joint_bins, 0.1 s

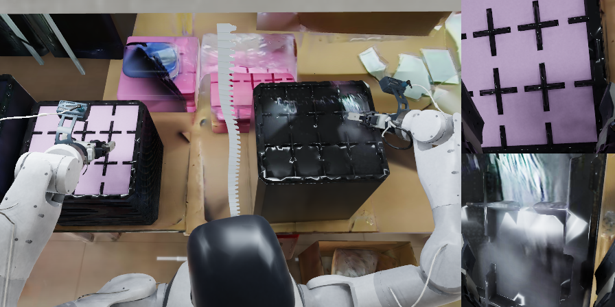R joints 76 -48 -86 -77 71 -8 59, 512 -392 334, 56 38 -74, 6 -91 -42, 114. L joints 67 45 -87 -112 -43 7 -55, 403 378 410, 67 3 -74, -7 -99 -11, 109. Camera -5 -4 1216, 42 1 -91, 0 -100 -1

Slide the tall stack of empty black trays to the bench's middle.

128 128 128 127 128 129 128 218 128 128 128 128 128 128 128 217
